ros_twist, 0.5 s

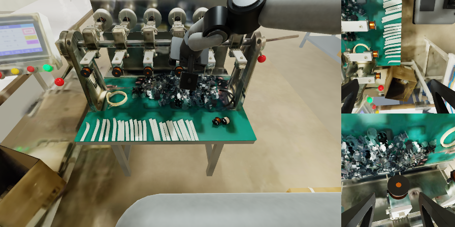R 535 27 258, 51 18 -84, -2 98 21, 53. L 487 175 476, -5 -1 -100, -100 1 5, 89. Base. Camera 62 61 534, 70 1 -71, 0 -100 -1

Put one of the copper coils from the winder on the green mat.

right_twist: {linear: {x: 0.023, y: 0.009, z: -0.039}, angular: {x: 0.00, y: 0.01, z: 0.00}}
right_gripper: {position: 0.013}
left_twist: {linear: {x: 0.000, y: 0.000, z: 0.000}, angular: {x: 0.00, y: 0.00, z: 0.00}}
left_gripper: {position: 0.089}
cmd_vel: {linear: {x: 0.000, y: 0.000}, angular: {z: 0.000}}
